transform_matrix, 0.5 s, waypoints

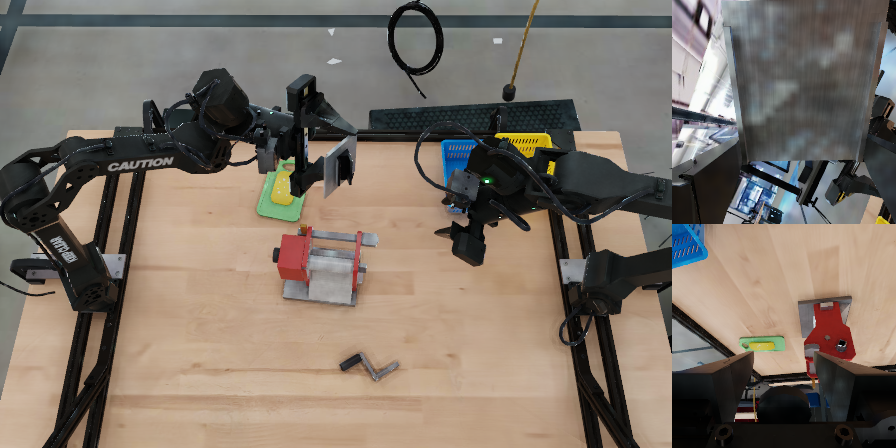R 90 -170 191, 15 56 -82, -96 26 0, 55. L 110 -6 361, -41 -90 16, -42 3 -91, 66. Camera -297 2 1028, 41 1 -91, 1 -100 -1
right matrix: -0.214 -0.964 0.155 0.090 -0.788 0.264 0.556 -0.170 -0.577 -0.003 -0.816 0.191; gripper: 0.055
left matrix: -0.806 -0.422 -0.414 0.110 0.444 0.030 -0.895 -0.006 0.391 -0.906 0.164 0.361; gripper: 0.066

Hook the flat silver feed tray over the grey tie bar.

right matrix: -0.215 -0.964 0.154 0.090 -0.787 0.264 0.557 -0.170 -0.578 -0.002 -0.816 0.191; gripper: 0.056
left matrix: -0.829 -0.499 -0.253 0.112 0.234 0.101 -0.967 -0.037 0.508 -0.861 0.033 0.347; gripper: 0.025
